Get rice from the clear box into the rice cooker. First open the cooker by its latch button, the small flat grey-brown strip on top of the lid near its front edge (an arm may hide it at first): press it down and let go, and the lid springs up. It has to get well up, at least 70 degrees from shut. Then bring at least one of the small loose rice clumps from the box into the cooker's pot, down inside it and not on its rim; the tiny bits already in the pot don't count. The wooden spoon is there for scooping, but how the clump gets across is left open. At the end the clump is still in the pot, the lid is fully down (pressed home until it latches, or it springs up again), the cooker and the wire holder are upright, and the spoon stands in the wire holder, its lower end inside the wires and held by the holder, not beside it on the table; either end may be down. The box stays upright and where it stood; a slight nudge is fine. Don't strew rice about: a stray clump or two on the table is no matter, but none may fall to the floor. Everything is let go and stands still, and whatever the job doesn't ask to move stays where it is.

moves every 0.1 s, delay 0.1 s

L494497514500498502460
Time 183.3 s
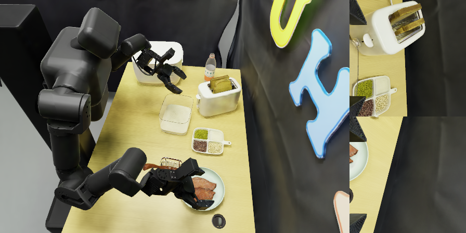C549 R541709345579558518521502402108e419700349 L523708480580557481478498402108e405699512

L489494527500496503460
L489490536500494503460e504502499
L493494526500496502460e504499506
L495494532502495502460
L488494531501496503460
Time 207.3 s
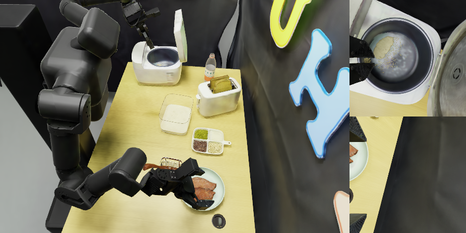C549 R541709345579558518521502402108e419700349 L474704565533594510529500404010e381631548

L516527514e517504511
L515530511e516503510
L510534506
L508536500
L507537497
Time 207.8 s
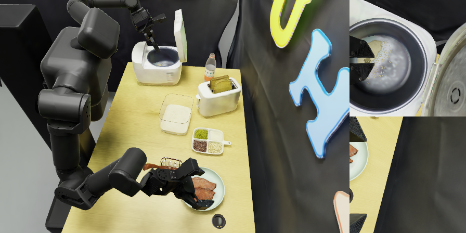C549 R541709345579558518521502402108e419700349 L482718572533594510529500404010e389634553

L504522497
L504522497
L508530499
L506534497
L503523498
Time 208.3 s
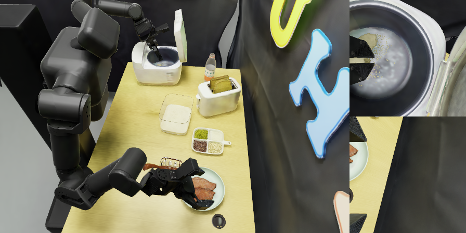C549 R541709345579558518521502402108e419700349 L485732571533594510529500404010e393638555

L503518499
L505518499
L504517498
L503514499
L502512500
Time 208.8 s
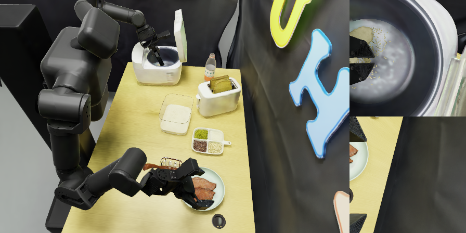C549 R541709345579558518521502402108e419700349 L487741571533594510529500404010e397640557

L502509499
L502508499
L502507500
L501507500
L502507500
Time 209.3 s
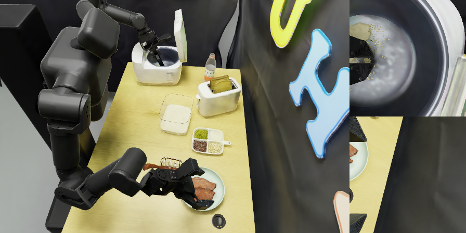C549 R541709345579558518521502402108e419700349 L488745571533594510529500404010e399641558

L502505500
L501503499
hold
hold
hold
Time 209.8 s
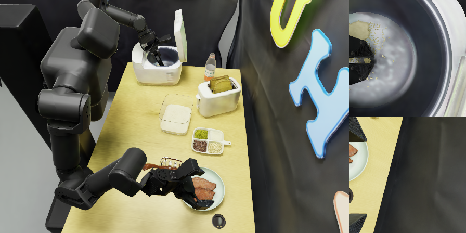C549 R541709345579558518521502402108e419700349 L488747571533594509529499404010e400641558

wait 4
L499497501501500501515
L499495501501500501515
L496473498500500500511
L490453498
L491443501
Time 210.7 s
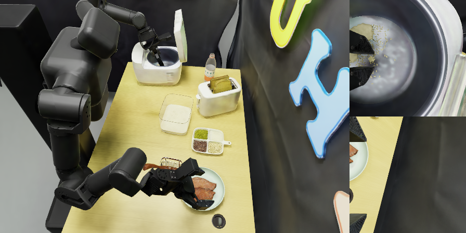C549 R541709345579558518521502402108e419700349 L487740570532594510529500404023e398640557

L491442501
L491443500
L490443501
L490443501
L490443502
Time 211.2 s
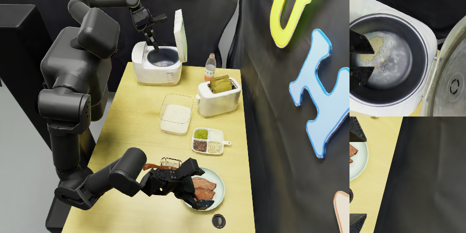C549 R541709345579558518521502402108e419700349 L481711569532594509529499404024e389634554

L494466502
L498490504e497490498
L498500500
L498500500
hold
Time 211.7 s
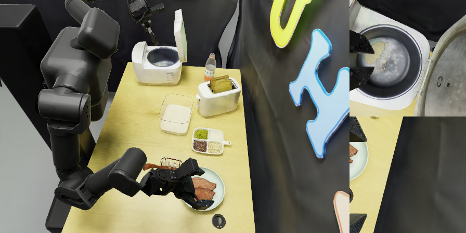C549 R541709345579558518521502402108e419700349 L480700569532594510529501404024e387628553

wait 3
L507479495500501496500
L515458489502502492500
L519449490504502491500
L519449489503502491500
L519449490503502491500e499479497
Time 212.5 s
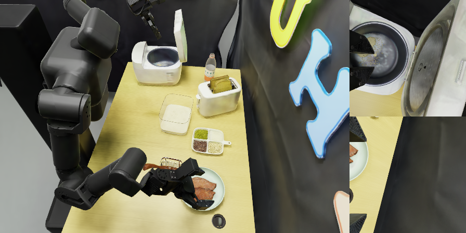C549 R541709345579558518521502402108e419700349 L485684564542590511527499404024e386624552

L519449491503502492500e500478497
L522451490504503492500
L527453490504503491500
L530468490502502494500
L533481493501500497500
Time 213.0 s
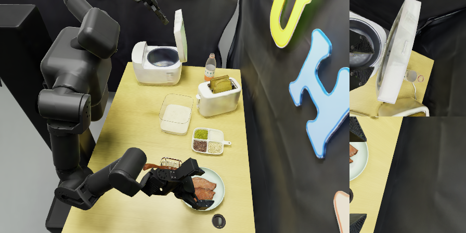C549 R541709345579558518521502402108e419700349 L497660558556582513523500403024e389616552

L533488493
L534493495
L536498496
L536501495
L522501496
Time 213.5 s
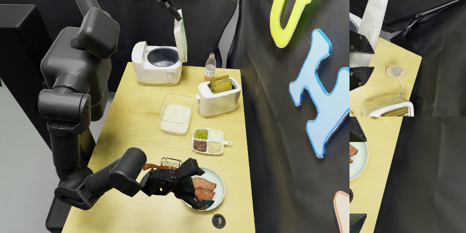C549 R541709345579558518521502402108e419700349 L515655556557581513523500403024e403612558

L516513499
L520523503
L521529500
L498521499
L474514499
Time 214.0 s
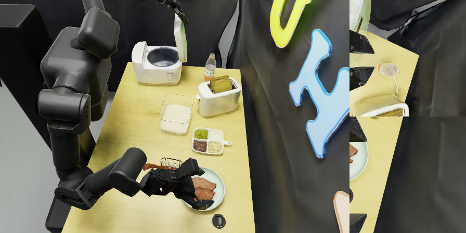C549 R541709345579558518521502402108e419700349 L524663555557581513522500403024e411615560

L465509502
L464511502
L464512501
L465511502
L466513500
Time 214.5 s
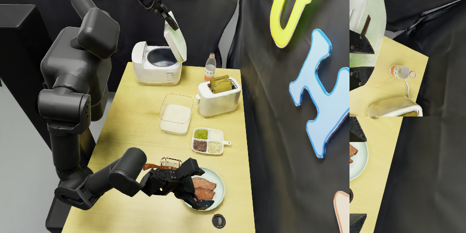C549 R541709345579558518521502402108e419700349 L507668556557581513523500403024e394615554

L467516498
L467517497
L469519498
L471521500
L471522500
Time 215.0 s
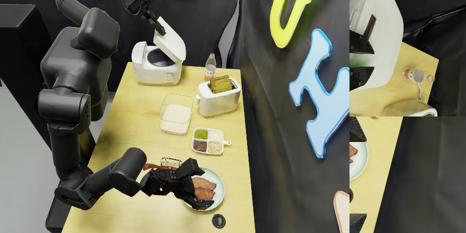C549 R541709345579558518521502402108e419700349 L490677556557581514523500403024e378622545

L473525499
L476527499
L477528499
L480529499
L482531498
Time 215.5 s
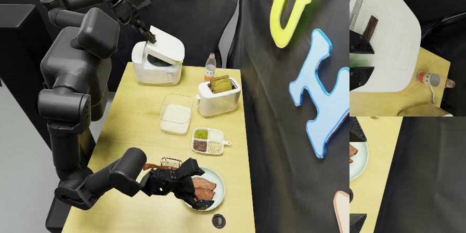C549 R541709345579558518521502402108e419700349 L477690557557581514523501403024e367636533

L484532497
L487531497
L491528496
L493524496e493504484
L495519496e493498488
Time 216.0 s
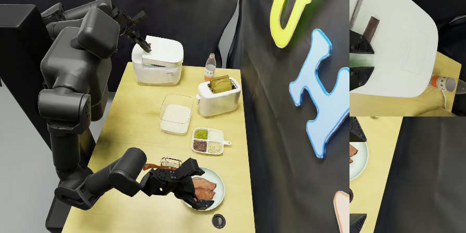C549 R541709345579558518521502402108e419700349 L470704557557581514523501403024e362648522

L494517497
L496512497
L497510498
L499509498
L499509498e498493500
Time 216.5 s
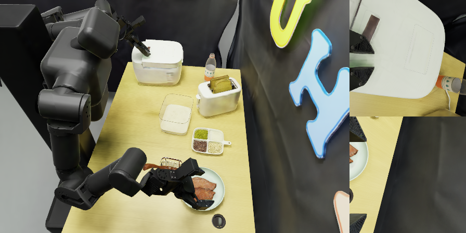C549 R541709345579558518521502402108e419700349 L468710557557581514523500403024e360648518

L499507499e498490501
L497509500
L498509500
L499509499
L499506499
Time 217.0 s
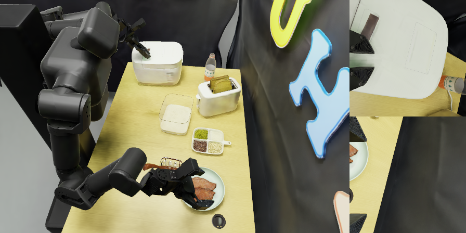C549 R541709345579558518521502402108e419700349 L468713557557581514523500403024e360646518

L499504499e499494501
L498504498e499494502
L497504498
L498504498
L498504498
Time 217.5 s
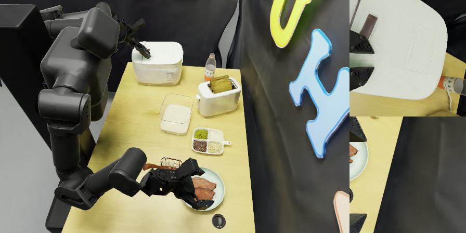C549 R541709345579558518521502402108e419700349 L469714557558580514523500403024e360645518

L498504498
L498504498
L498504498
L497504498
L497504498
L498504498
L498504498
L498492498499500501540
L498480498499500501540
L489463509502500500540
L479454516502500500540
L484471514502500500540e492473489
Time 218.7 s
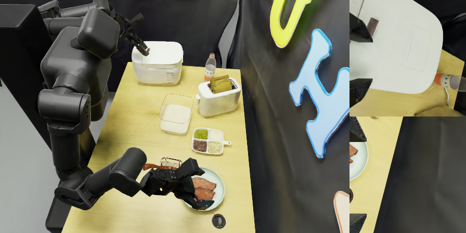C549 R541709345579558518521502402108e419700349 L465704556557581511522498402069e359641518

L495490509503500500533e497487496
L499499501501500500520
L501499500500500500509
hold
hold
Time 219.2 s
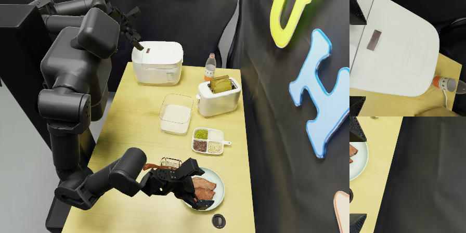C549 R541709345579558518521502402108e419700349 L463699559557581513522500402109e357635515

hold
hold
hold
hold
hold
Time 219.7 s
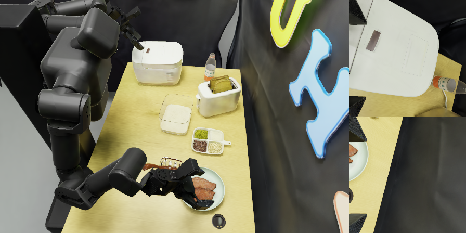C549 R541709345579558518521502402108e419700349 L463699559557581513522500402109e357635515

hold
hold
hold
hold
hold
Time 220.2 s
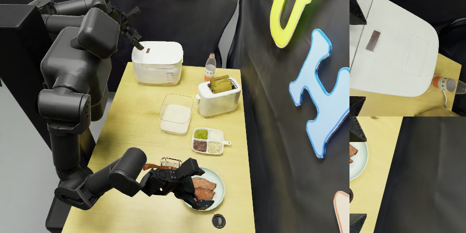C549 R541709345579558518521502402108e419700349 L463699559557581513522500402109e357635515

hold
hold
hold
hold
hold
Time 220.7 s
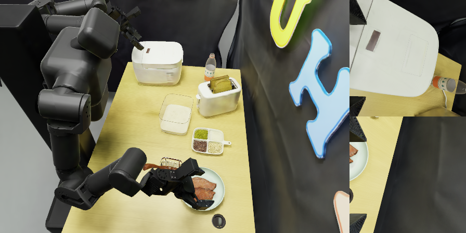C549 R541709345579558518521502402108e419700349 L463699559557581513522500402109e357635515

done
